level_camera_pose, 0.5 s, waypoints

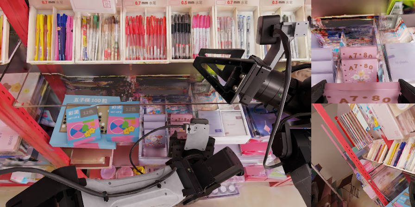R 87 247 268, -90 -17 40, 26 53 81, 97. L 102 558 279, 1 45 90, 100 1 -2, 73. Camera 712, 1 82 58, 100 -1 0
R522562317410483540526553581097 L526639320501545590600501498073

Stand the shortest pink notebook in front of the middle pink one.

R522561317411483543528552580098 L526646321501543590600500499067
